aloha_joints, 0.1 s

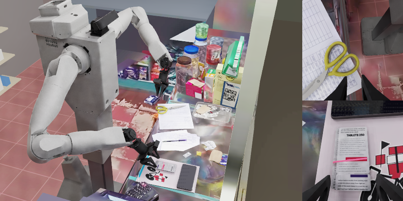R joints -29 -66 66 121 -88 -12 -46, 498 -221 47, 70 12 -71, 10 -99 -7, 62. L joints 58 93 -90 -126 23 12 49, 318 299 104, -3 -50 -87, -100 7 -1, 19. Torso joints -36. Base. Head 0 59. Camera 934 -1382 1284, -31 77 -56, 93 37 0
[1.008, 1.623, -1.574, -2.207, 0.397, 0.213, 0.854, 0.21, -0.506, -1.158, 1.160, 2.111, -1.543, -0.206, -0.804, 0.69, -0.036, 0.000, 0.000, 0.000, 0.000, 1.033]

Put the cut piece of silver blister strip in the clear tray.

[1.008, 1.623, -1.574, -2.207, 0.397, 0.213, 0.854, 0.23, -0.502, -1.152, 1.164, 2.102, -1.534, -0.200, -0.800, 0.70, -0.036, 0.000, 0.000, 0.000, 0.000, 1.033]
